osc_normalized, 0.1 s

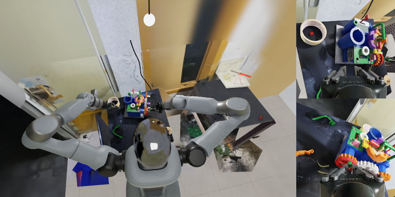R 437 -27 133, 27 67 -69, 89 10 45, 10. L 436 231 195, 22 -50 -84, -10 -87 49, 24. Camera -173 16 1247, 54 -3 -84, -8 -100 -2

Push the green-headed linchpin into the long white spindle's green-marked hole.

[-0.002, 0.003, 0.001, 0.000, 0.000, 0.000, 1.00, 0.000, 0.000, 0.000, 0.000, 0.000, 0.000, 0.51]
